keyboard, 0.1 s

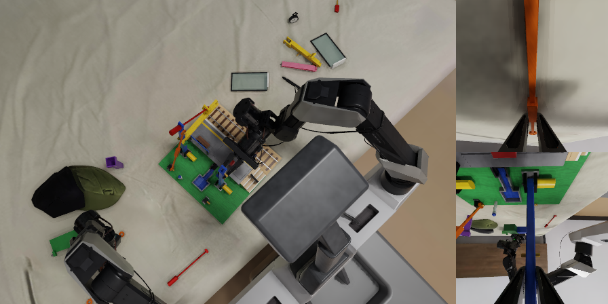R -12 887 128, -65 28 -71, 73 0 -68, 12. L -385 1046 -153, -26 77 -59, 92 1 -39, 9. Camera 1060, 0 98 21, 100 0 0

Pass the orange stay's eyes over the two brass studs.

R> x12 L> d5 r16 w1 x9
